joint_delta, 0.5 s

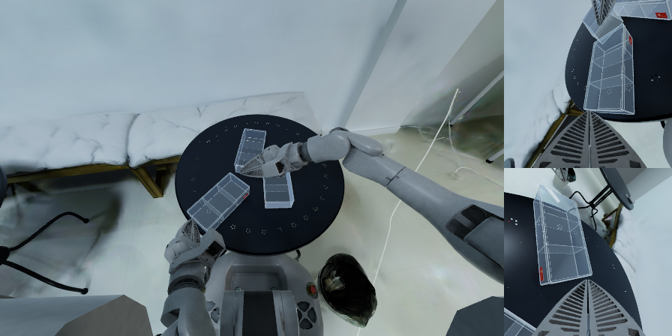R joints -30 -41 -42 -96 -24 21 47, 477 51 86, 19 74 -64, 62 42 67, 0. L joints 110 15 33 -142 56 52 12, 280 208 86, 78 25 -57, -33 -62 -71, 0. Base. Head 0 54. Camera 48 24 685, 59 0 -80, 0 -100 1

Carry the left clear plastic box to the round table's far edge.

R524512490533497526505500 L503485509512503502520500 B500500500
